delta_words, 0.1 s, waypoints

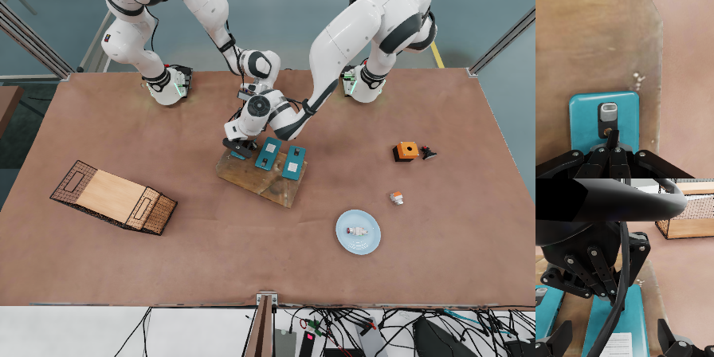R -115 833 522, -37 50 -78, -90 0 43, 89. L -139 853 476, -30 94 14, -85 -34 40, 0. Camera 934, -2 94 35, 100 2 0

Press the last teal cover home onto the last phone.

R right 1 down 1 tipnear 1 open 1 L right 1 down 3 away 1 tipright 1 close 1
